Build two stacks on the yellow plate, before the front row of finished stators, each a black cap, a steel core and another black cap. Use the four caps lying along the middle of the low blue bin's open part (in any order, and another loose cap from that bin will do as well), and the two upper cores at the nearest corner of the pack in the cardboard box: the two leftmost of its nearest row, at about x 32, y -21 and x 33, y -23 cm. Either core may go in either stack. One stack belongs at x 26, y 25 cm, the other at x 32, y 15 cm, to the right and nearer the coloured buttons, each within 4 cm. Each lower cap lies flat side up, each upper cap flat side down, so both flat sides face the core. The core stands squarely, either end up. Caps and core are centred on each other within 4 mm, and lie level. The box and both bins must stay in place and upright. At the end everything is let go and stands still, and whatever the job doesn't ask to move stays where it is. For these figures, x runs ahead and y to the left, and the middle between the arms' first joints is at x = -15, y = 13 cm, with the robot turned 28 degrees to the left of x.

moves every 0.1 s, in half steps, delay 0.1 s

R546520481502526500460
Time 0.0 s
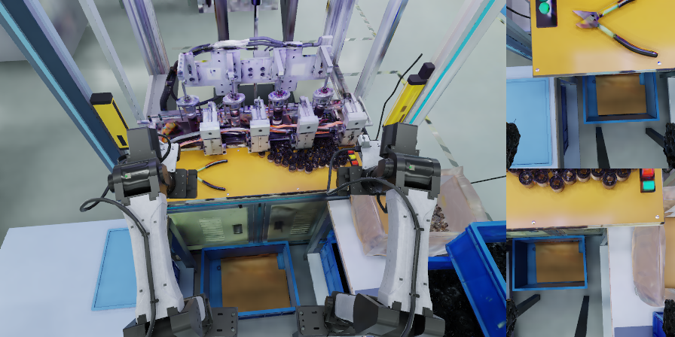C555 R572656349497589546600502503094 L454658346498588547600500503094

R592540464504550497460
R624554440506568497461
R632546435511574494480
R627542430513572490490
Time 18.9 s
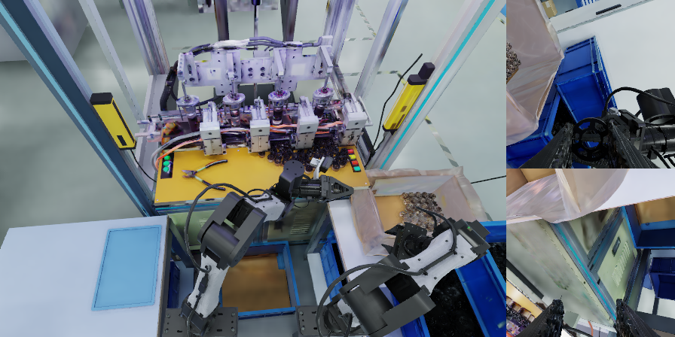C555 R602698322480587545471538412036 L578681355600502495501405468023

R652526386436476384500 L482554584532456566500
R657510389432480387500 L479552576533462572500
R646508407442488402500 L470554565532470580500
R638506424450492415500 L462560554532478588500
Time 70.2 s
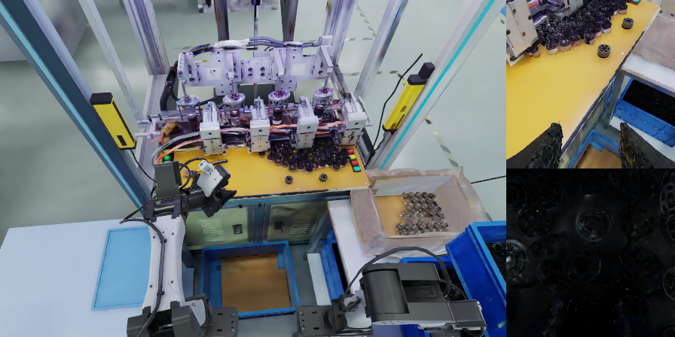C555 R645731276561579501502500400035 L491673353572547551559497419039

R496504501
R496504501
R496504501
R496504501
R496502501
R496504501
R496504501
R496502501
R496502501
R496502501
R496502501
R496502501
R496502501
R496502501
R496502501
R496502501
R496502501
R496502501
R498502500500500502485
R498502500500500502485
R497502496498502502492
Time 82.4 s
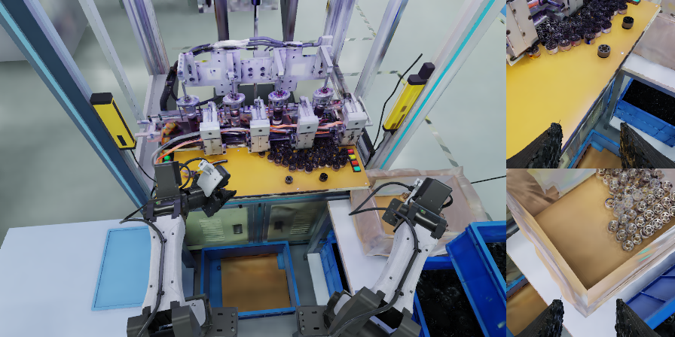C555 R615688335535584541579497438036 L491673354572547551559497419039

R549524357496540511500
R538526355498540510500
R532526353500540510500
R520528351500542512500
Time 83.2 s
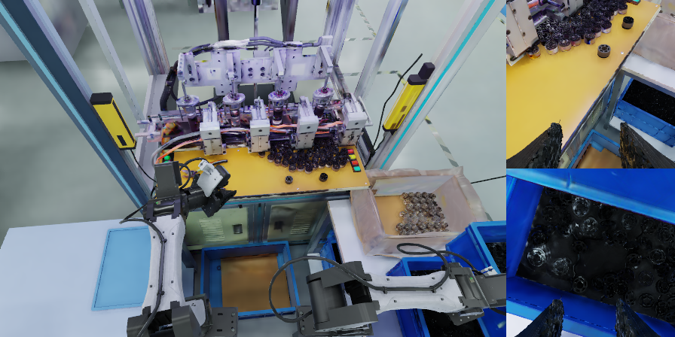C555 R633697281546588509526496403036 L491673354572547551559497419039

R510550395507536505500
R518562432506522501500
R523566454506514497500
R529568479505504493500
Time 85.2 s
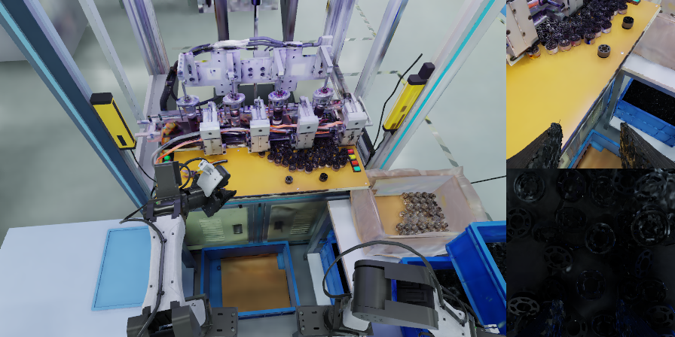C555 R638725262543590502502501400036 L491673354572547551559497419039

hold
R508510497
R516522496
R517532495
R516540498
R510534498
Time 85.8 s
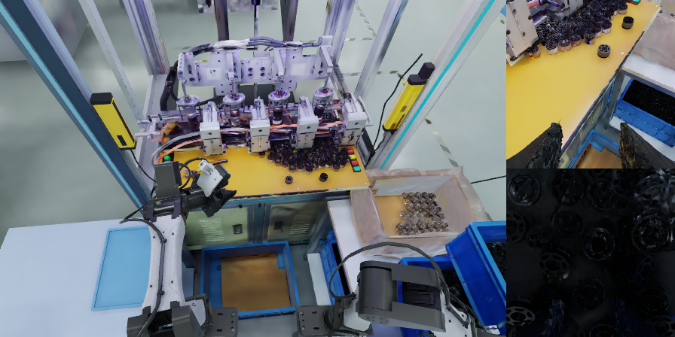C555 R640727262543590502502501400036 L491673354572547551559497419039

R506530499
R504524499
R502522500
R500518500
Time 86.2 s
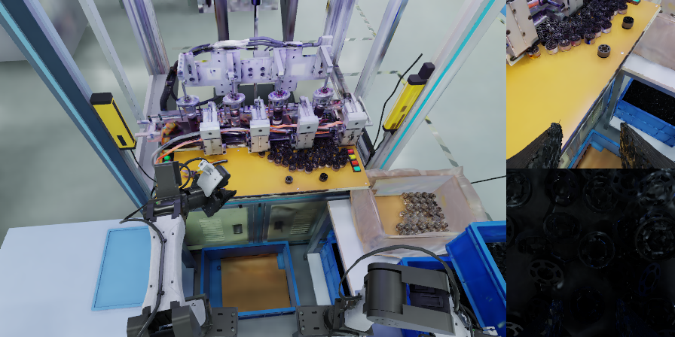C555 R640730262544590502502501400036 L491673354572547551559497419039

R498516500
R498516502
R496516503
R496512501
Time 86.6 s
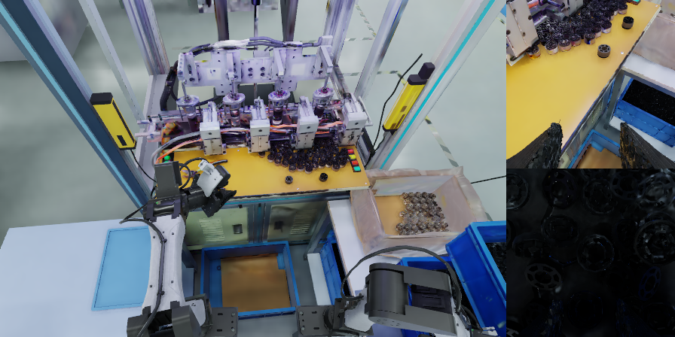C555 R641731261544590501502501400036 L491673354572547551559497419039

R498506500
R498504500
R498504500
R496504501
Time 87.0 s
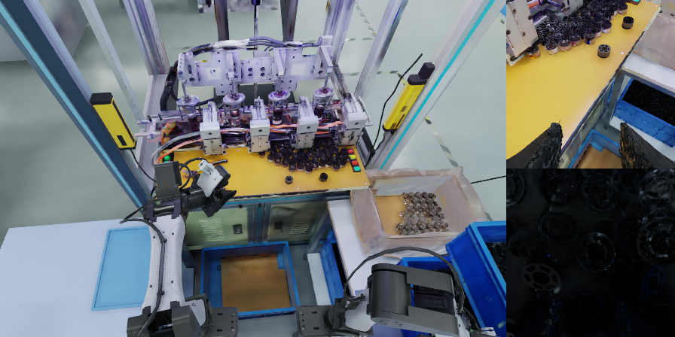C555 R641732261544590501502501400036 L491673354572547551559497419039

R496504501
R496504501
R496504501
R496504501
R496502501
R496502501
R496502501
R496502501
R496502501
R496502501
R496502501
R496502501
R496502501
R496502503
R496502503
R496502501
R496502501500500502484
R496502501500500502484
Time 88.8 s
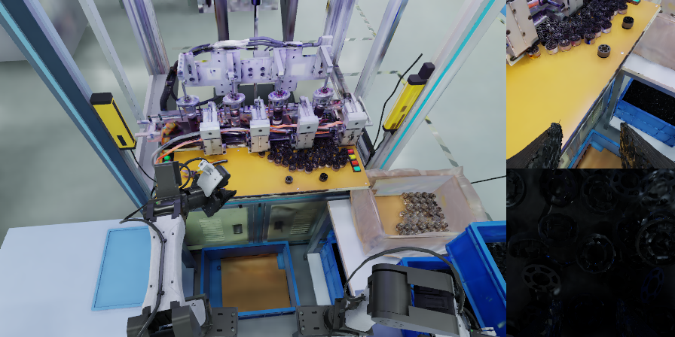C555 R641732261544590501502500400032 L491673354572547551559497419039

R496502501500500502491
hold
R498492500
R498482500
R494468499500500502506
R490452500
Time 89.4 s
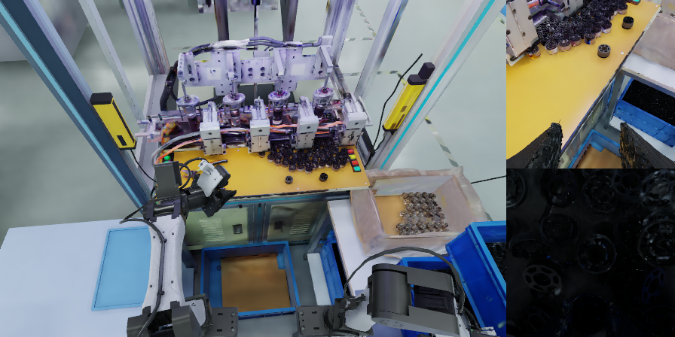C555 R641732262543590502502501400024 L491673354572547551559497419039

R488426498
R489404496
R483378495497500492500
R477362495497498492500
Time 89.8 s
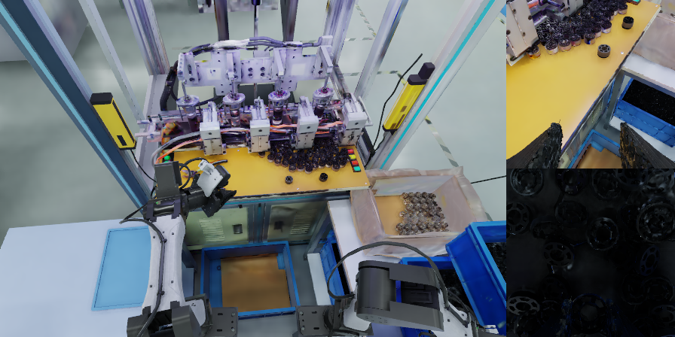C555 R637725263540592503502502400024 L491673354572547551559497419039

R478364515497488492500
R477376534497480492500
R473406575497466496500
R472426609497452496500
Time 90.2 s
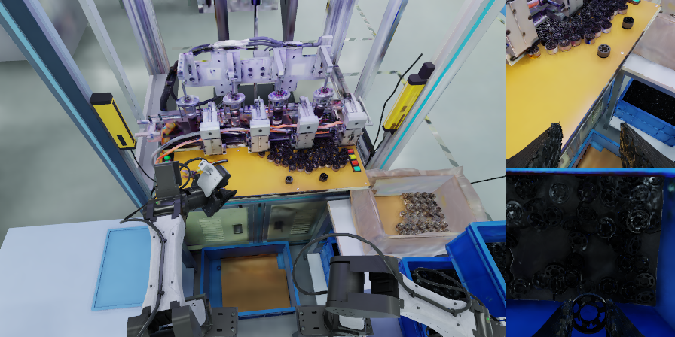C555 R633708266540591504506502400024 L491673354572547551559497419039

R472438636499442494500
R473442644498440490500
R470442648500440486500
R468440649502442486500
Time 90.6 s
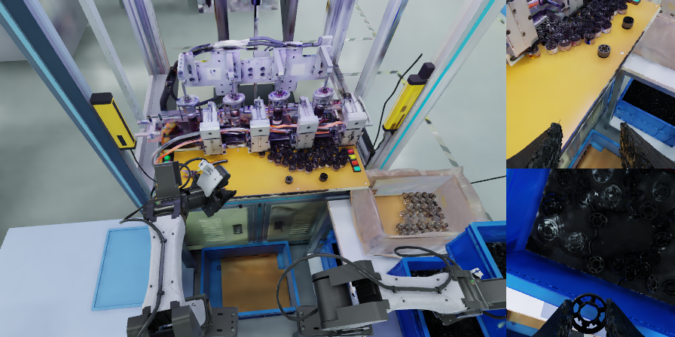C555 R626704290532593517540503409024 L491673354572547551559497419039

R461440644504448483500
R457440642505450483500
R447444640508452485500
R440446639508452485500
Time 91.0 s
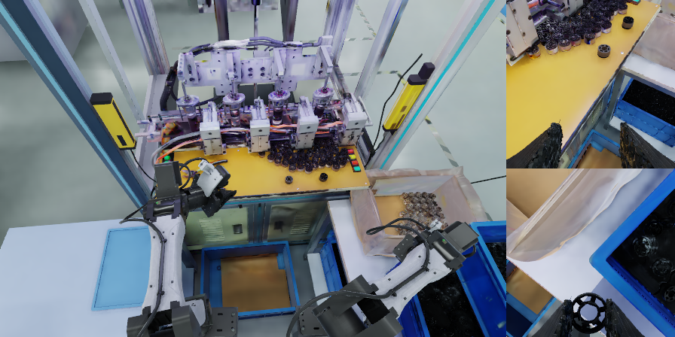C555 R614700316524593528571503430024 L491673354572547551559497419039

R434450636508454487500
R425452633510454488500
R419450630512454488500
R411450629515452490500
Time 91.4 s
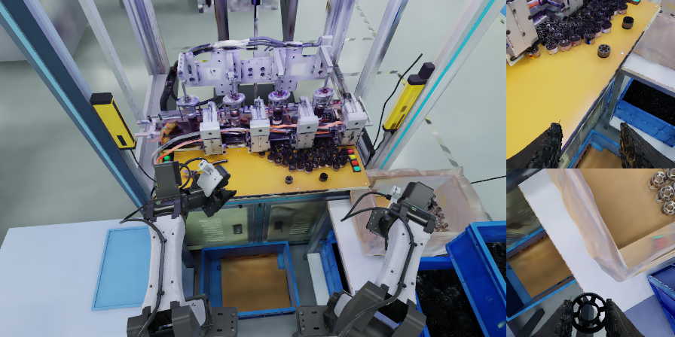C555 R598698338513593534591503458024 L491673354572547551559497419039

R402448626515452490500
R395448623517450491500
R386448617519450493500
R379448610519450495500
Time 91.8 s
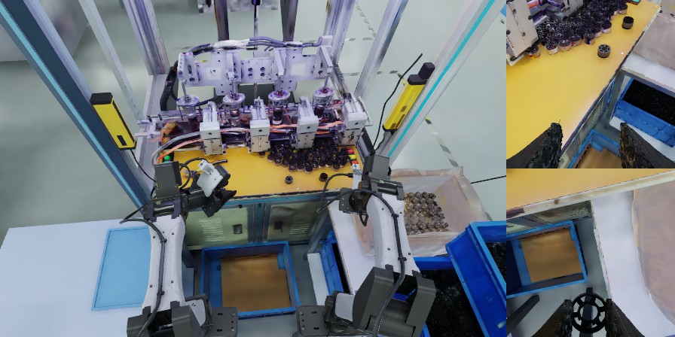C555 R577696355502594535599502489024 L491673354572547551559497419039

R378452600520454497500
R377454594520456497500
R390464577520468499500
R403470565520476499500
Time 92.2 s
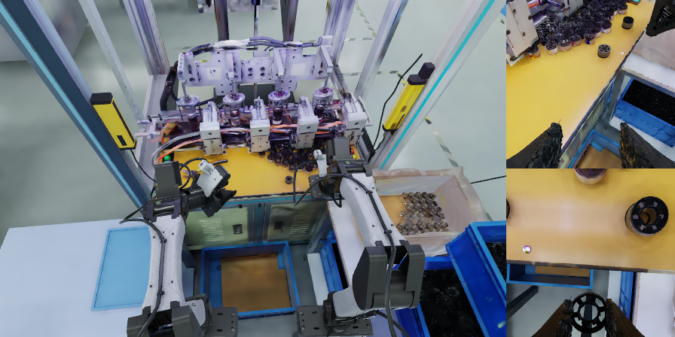C555 R555695366492594534599502516024 L491673354572547551559497419039

R429476553520488501500
R447474553522496501500
R467470550524502500500
R473466549524502500500
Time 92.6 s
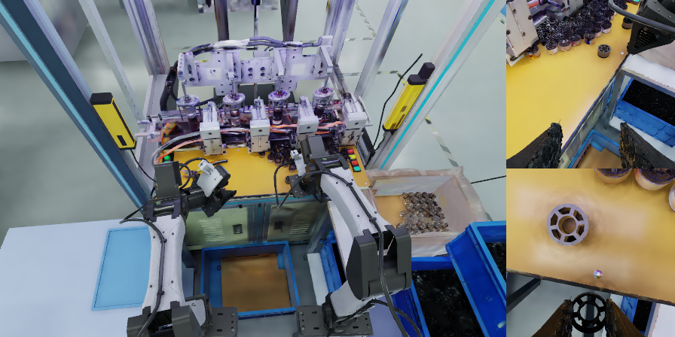C555 R542698368489594531596503527024 L491673354572547551559497419039

R485462547525504502500
R493462546523504503500
R499462545523504503500
R498462543523504503500
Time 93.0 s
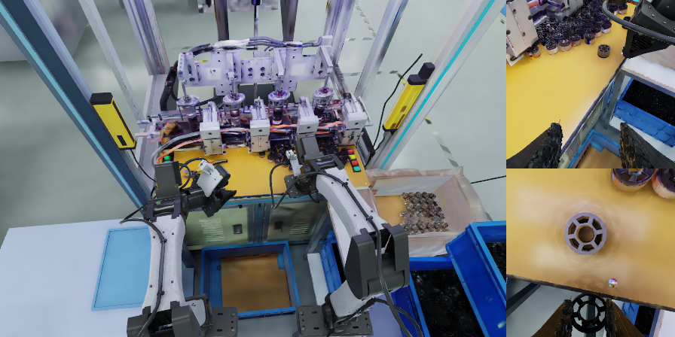C555 R540698368489594532596502527024 L491673354572547551559497419039

R498462543522504501500
R498462543522504501500
R498464539520502501500
R498472529514500502500
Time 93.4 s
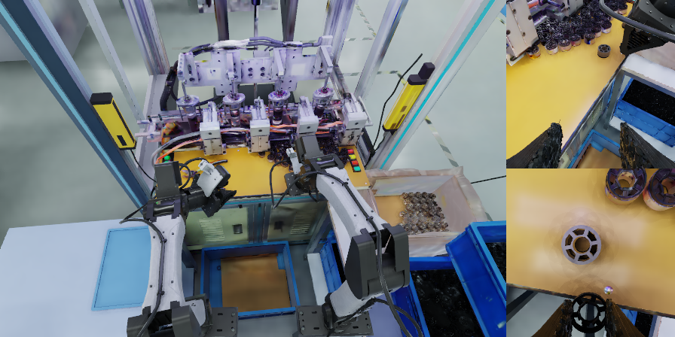C555 R540697371489593536597501526024 L491673354572547551559497419039

R498482516508500501500
R499492506
R500496502
hold
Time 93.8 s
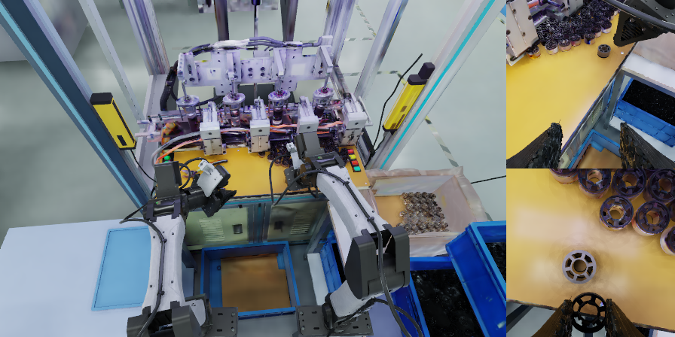C555 R539694374489591541597500526024 L491673354572547551559497419039

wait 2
R498502502
R495502509
R491506518
R489512522
R490516514
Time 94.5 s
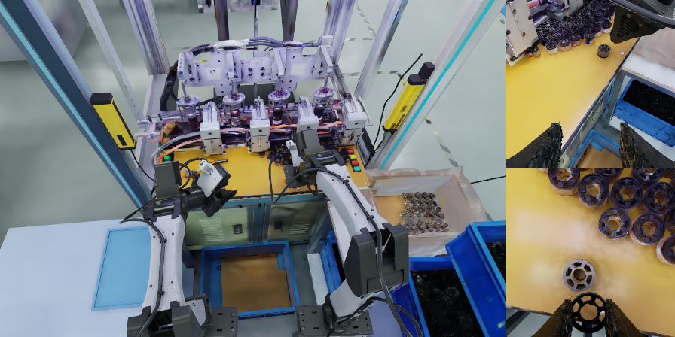C555 R539693376489590542597500526024 L491673354572547551559497419039

R490516512
R488514514
R488512514
R490516512
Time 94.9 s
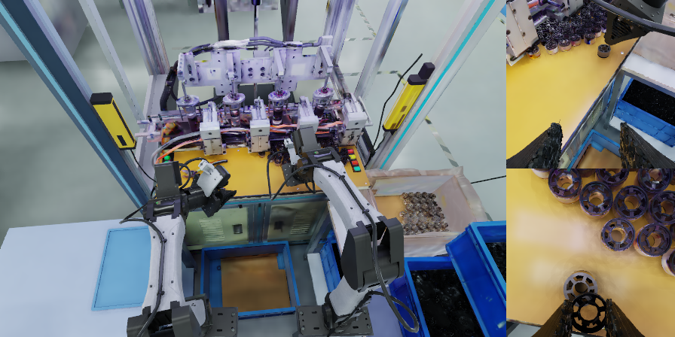C555 R538694379489591541597500526024 L491673354572547551559497419039

R489516510
R491514507
R491514505
R490512503
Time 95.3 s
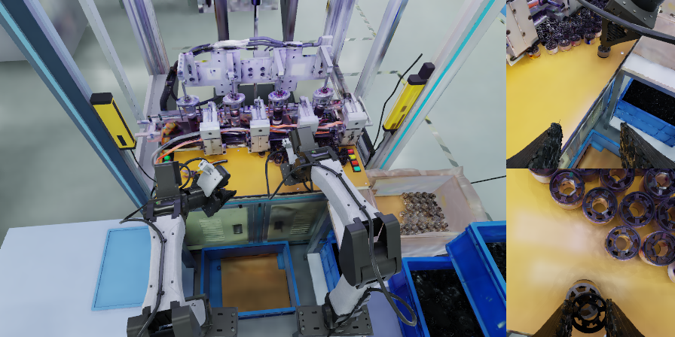C555 R537696380489591541597500526024 L491673354572547551559497419039

R492512503
R494514501
R496516501
R496516499
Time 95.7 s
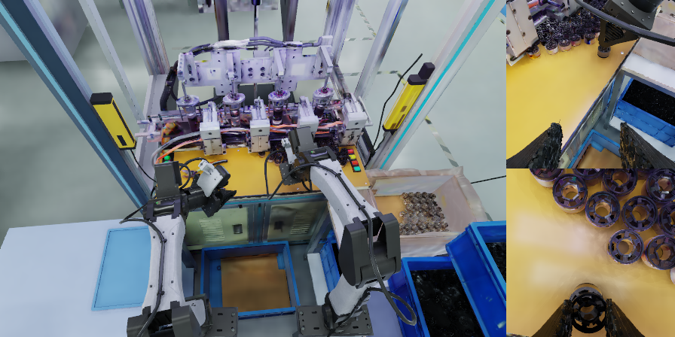C555 R536695380489590542597500526024 L491673354572547551559497419039

R496518499
R497518496
R497518496
R497520496
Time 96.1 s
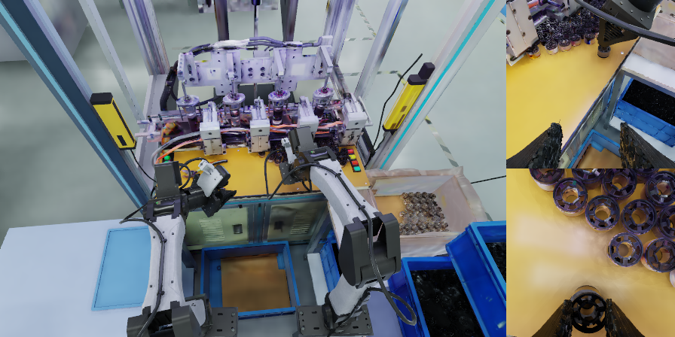C555 R536695381489590542597500526024 L491673354572547551559497419039

R497520496
R497518494
R499514494
R501512494
R501510494
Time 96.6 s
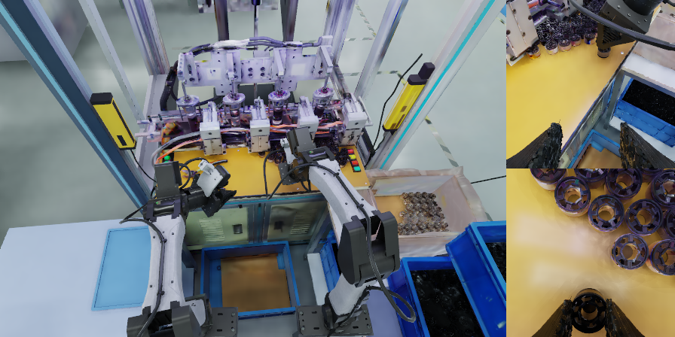C555 R536696381489590542597500526024 L491673354572547551559497419039

R501508496
R502504498
hold
hold
